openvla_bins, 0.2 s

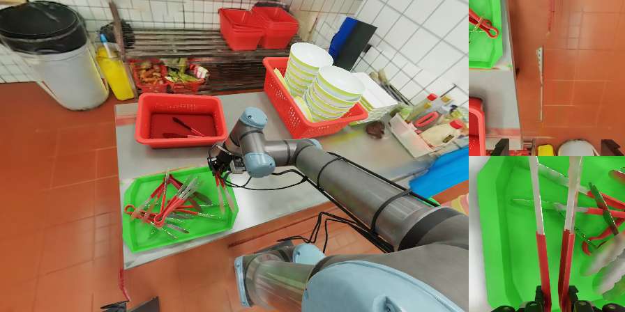R -69 66 745, -41 56 71, -88 -6 -46, 23. L -488 8 307, -30 8 95, -93 20 -31, 87. Camera 776, 17 -53 -83

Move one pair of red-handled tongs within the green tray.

126 132 135 128 128 128 0 128 128 128 128 128 128 254
